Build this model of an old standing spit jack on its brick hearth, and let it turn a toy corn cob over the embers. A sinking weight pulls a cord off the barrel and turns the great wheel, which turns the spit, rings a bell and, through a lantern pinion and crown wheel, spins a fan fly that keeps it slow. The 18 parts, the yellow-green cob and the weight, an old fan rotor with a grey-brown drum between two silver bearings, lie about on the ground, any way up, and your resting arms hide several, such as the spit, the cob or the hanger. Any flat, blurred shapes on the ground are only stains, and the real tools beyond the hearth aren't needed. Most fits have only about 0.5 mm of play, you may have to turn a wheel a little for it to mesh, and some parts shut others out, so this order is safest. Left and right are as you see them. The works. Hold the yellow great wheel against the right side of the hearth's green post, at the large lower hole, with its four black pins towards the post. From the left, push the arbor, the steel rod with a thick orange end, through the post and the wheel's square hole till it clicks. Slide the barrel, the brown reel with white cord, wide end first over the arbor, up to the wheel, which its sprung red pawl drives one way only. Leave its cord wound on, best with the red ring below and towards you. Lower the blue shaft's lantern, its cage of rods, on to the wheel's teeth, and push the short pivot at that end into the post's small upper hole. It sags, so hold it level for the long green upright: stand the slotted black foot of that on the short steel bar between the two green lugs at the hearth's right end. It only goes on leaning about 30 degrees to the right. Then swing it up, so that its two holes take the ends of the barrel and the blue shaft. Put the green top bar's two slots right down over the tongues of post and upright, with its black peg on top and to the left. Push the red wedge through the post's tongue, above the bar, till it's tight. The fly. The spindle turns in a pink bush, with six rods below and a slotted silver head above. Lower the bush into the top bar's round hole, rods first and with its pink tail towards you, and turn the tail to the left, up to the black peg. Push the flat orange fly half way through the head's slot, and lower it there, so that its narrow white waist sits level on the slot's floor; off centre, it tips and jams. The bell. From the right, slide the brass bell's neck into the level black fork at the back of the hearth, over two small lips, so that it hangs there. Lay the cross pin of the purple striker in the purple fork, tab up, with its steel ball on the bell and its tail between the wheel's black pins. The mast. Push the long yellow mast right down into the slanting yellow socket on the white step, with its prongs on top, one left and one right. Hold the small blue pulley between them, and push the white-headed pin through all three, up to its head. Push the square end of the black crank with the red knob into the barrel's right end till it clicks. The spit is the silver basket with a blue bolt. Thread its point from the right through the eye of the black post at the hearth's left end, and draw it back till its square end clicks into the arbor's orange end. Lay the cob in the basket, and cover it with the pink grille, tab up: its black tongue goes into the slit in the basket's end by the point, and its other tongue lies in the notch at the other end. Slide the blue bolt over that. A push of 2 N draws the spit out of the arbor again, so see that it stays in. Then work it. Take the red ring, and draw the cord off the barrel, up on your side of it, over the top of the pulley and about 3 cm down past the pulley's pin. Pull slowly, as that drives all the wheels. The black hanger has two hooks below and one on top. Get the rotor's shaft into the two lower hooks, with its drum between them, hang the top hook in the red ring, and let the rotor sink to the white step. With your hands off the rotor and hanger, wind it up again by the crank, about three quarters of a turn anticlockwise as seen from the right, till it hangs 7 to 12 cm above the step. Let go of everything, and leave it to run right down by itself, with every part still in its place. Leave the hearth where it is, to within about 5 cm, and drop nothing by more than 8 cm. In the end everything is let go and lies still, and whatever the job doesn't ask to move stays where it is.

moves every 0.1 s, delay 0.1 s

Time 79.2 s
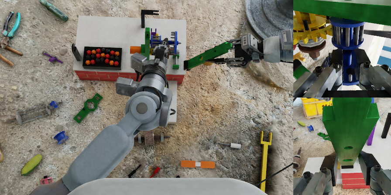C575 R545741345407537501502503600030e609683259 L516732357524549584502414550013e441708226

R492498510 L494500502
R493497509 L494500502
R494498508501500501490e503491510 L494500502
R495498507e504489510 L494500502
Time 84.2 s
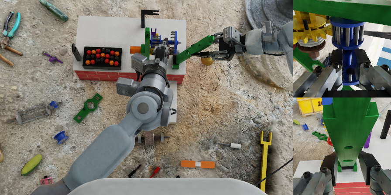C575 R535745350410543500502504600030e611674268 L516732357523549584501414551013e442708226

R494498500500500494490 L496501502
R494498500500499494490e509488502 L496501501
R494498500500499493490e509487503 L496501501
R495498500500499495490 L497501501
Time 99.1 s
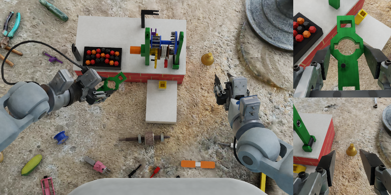C575 R558744332485559579599504515037e635665220 L483745327561572533554493416048e379664236

L535449515503512497490
L534449516503512497490
L533450516502512499490
L533450517502513500490
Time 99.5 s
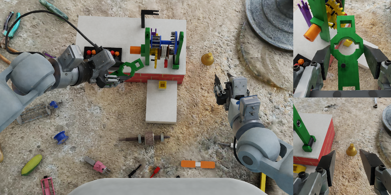C575 R558744332485559579599504515037e635665220 L495728331567571524540494409048e382664246

L533450520503515500490
L530452523503516501490
L526457529503517504490e525477559
L524461533503517506490e530469562
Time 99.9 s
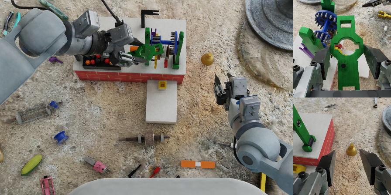C575 R558744332485559579599504515037e635665220 L508707339569572508513497401048e392660267

L518477535503514507490
L513492533502511506490
L508502527501508505490
L505501521501505504490
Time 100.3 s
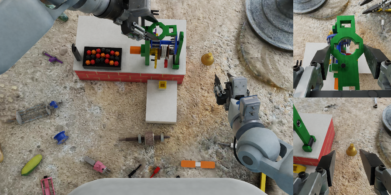C575 R558744332485559579599504515037e635665220 L514704349563577499498501400048e401653283

L507503511
L509504505
L510506501e506495506
L508505501e504494506
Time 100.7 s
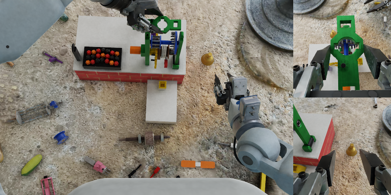C575 R558744332485559579599504515037e635665220 L517705351563578498497501400048e405651287

L506504502
L507503502
L507503502
L507504501
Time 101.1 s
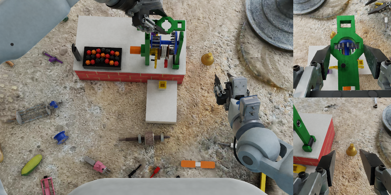C575 R558744332485559579599504515037e635665220 L519706351562578499496501400048e407650288

L504503501
L501502500e502496503
Le501496502
hold
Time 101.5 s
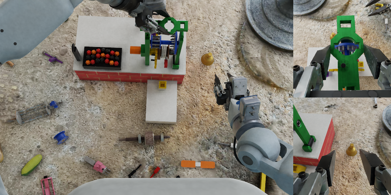C575 R558744332485559579599504515037e635665220 L520707351562578498497501400048e408650289

hold
hold
L501503500499501501490
L502506500497502502490
L502506499497502502490
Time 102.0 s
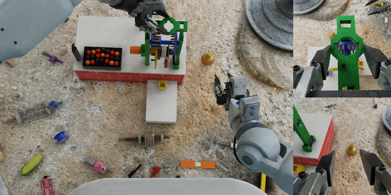C575 R558744332485559579599504515037e635665220 L521708351561579496495499400048e408649290

L501506500
L500507500499501501490
L501506499e503494504
L500506500e501494503
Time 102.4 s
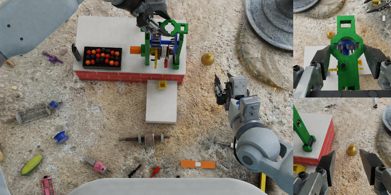C575 R558744332485559579599504515037e635665220 L521710351561579494494497400048e410649291

L499508500
L498510501
L498513501
L498515500
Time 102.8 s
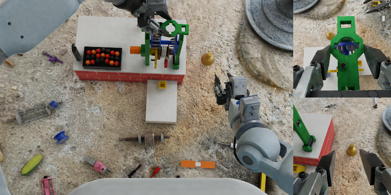C575 R558744332485559579599504515037e635665220 L522711351561579494493497400048e411648292

L498514499
L498514499
L500500500500500500490
L500500500
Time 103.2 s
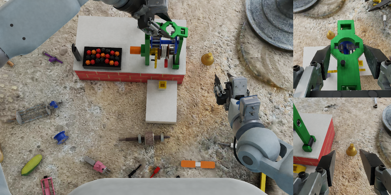C575 R558744332485559579599504515037e635665220 L522713351561579494493498400048e410649291

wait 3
L499498499500500495490
L499495499500499490490
L497494499499498488490
L500493497499499488490
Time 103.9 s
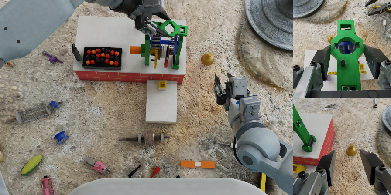C575 R558744332485559579599504515037e635665220 L521710351571570495494499400048e407652288

L500493498499499488490
L499493498499498488490
L498497499500498493490
hold
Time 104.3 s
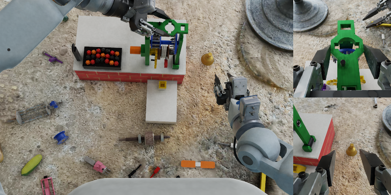C575 R558744332485559579599504515037e635665220 L520708351579561496496499400048e405655284

L503498498
L502499499
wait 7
L500502500
L500505500
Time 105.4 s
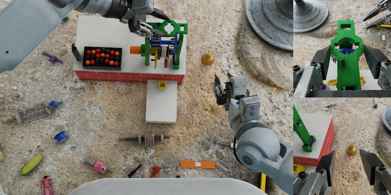C575 R558744332485559579599504515037e635665220 L521708351579561496496500400048e404656283

L500507500
L499509501
L499509501500500502490
L499509502
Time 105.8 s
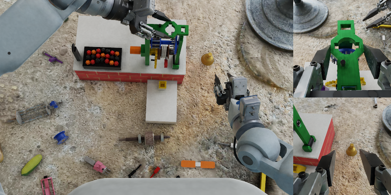C575 R558744332485559579599504515037e635665220 L521710350579561496495500400048e405657283

L498509502
L498510502
L500500500500500500490
L500500500
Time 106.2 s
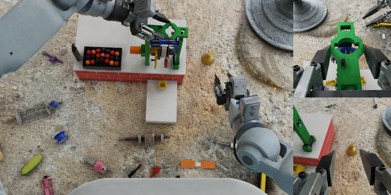C575 R558744332485559579599504515037e635665220 L521712350579561496495500400048e405657283

hold
hold
L499498502500499496490
L497496504501499493490
L497498504500499495490
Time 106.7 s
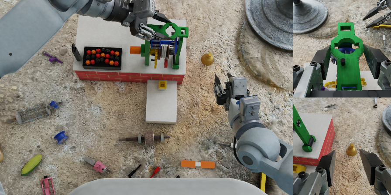C575 R558744332485559579599504515037e635665220 L521710350582557496495501400048e405658283

L497501503
L497502503
L498501503
L497501503
L497502503
L498502503
L497501503
L497502503
L498502503
L497501503
L497501503
L497502503
L498502503
L498501503
L497502503
L497502503
L497501503
L497501503
L498502503
L498502503
L497501503
L497504503499499499490
L497506502499500498490
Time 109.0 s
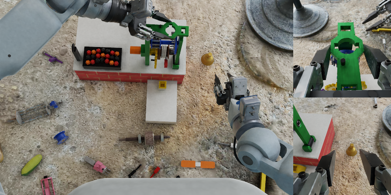C575 R558744332485559579599504515037e635665220 L521710350583555496495500400048e405659282

L497510503
L497512503
L497512503
L497512503
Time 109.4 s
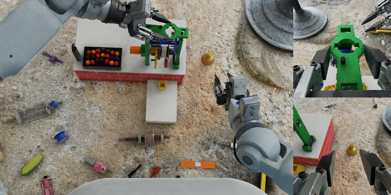C575 R558744332485559579599504515037e635665220 L521712350584553495494500400048e405660282

L497513504
L497513504
L497514504
L500500500500500500490
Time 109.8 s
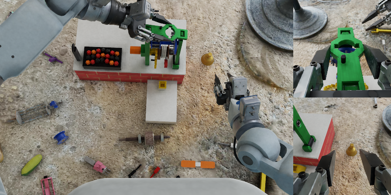C575 R558744332485559579599504515037e635665220 L522713350585553495493500400048e406661282

L500500500
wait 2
L500499501500500496490
L499496501499500492490
L499495502498500491490
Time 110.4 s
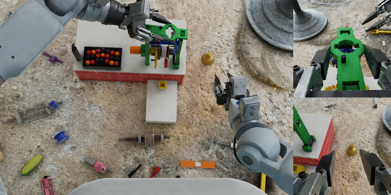C575 R558744332485559579599504515037e635665220 L521712350588547494493500400048e406663281

L499495502498500491490
L498495503498499491490
L498495503498499491490
L498498503499500495490
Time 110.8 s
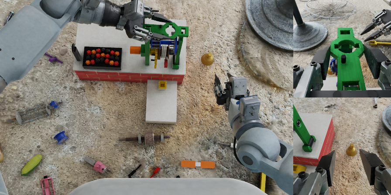C575 R558744332485559579599504515037e635665220 L521709350593536493493500400048e407665280

L498501503
L498502503
L498502503
L498502503
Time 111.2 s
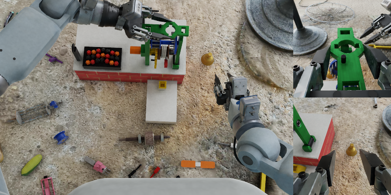C575 R558744332485559579599504515037e635665220 L521709350594534492492499400048e408666280

L498502503
L498502503
L498502503
L498505503
L498508503
L498510503
L498512503
L498512503
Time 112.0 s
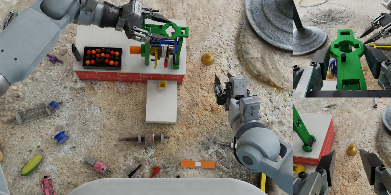C575 R558744332485559579599504515037e635665220 L521710350594534492492500400048e409667280

L498513504
L498513504
L500500500500500500490
L500500500
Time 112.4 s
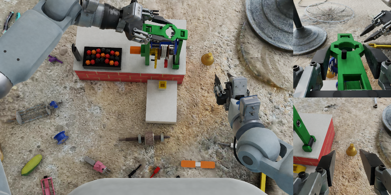C575 R558744332485559579599504515037e635665220 L521712350594534492492500400049e410668280

hold
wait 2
L499498501499500495490
L499495501498499491490
L498496502497499490490
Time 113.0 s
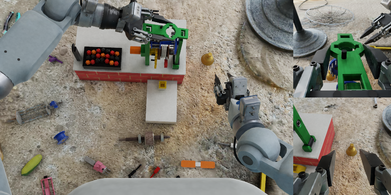C575 R558744332485559579599504515037e635665220 L522710350596525492492499400049e411670280

L497495502497499489490
L497494503498499489490
L496496503498499489490
L497498502498499494490
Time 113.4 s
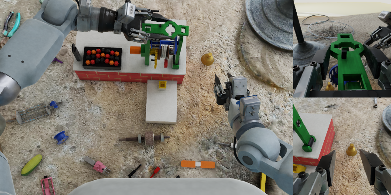C575 R558744332485559579599504515037e635665220 L521707350599510492492498400049e414673279

L498502502
L498500502
L499499502
L499499502
L498500502
L498500502
L499499502
L499499502
L499499502
L498500502
L499500502
L499499502
L499499502
L499500502
L499500502
L499499502
L498499502
L499499502
L499500502
L499500502
L499499502
L498499502
L499499502
L499500502
L499502502
L499505502
L498507503
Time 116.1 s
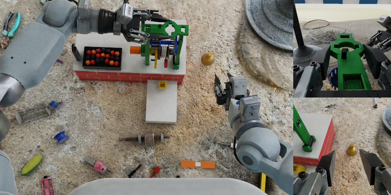C575 R558744332485559579599504515037e635665220 L521708350599510491491498400049e416674279

L498509503
L500500500500500500490
L500500500
hold
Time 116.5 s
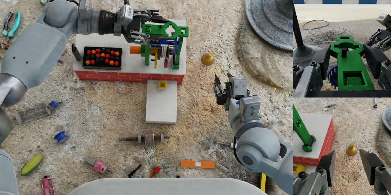C575 R558744332485559579599504515037e635665220 L521709350599510491491498400049e417675279

hold
hold
L499499502497499497490
L497497503495499495490
L497499503496499497490
